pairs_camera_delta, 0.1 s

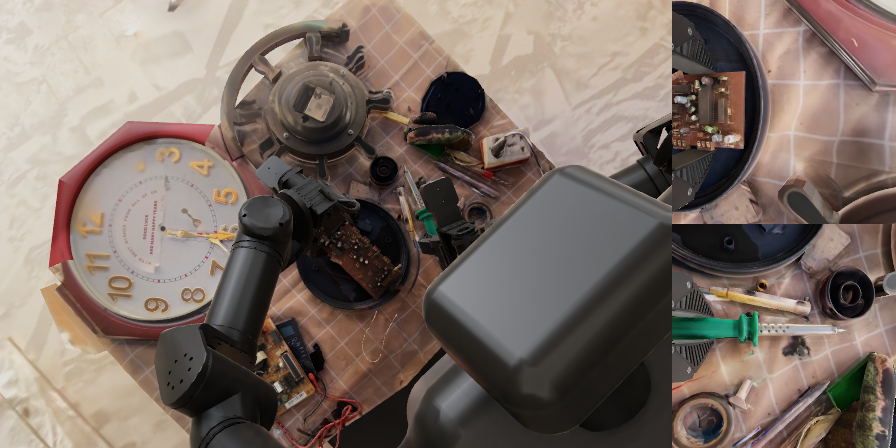R 189 25 1179, -10 -8 99, 92 -39 6, 21. L 1 21 1176, 19 33 93, 69 -71 11, 72. Camera 1185, 0 -16 -99

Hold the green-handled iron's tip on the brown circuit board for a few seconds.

R: position x=+0 y=+0 z=+0 rotation rx=+0.0 ry=+0.1 rz=+0.4 grip=+15 | L: position x=+0 y=+0 z=+0 grip=+17
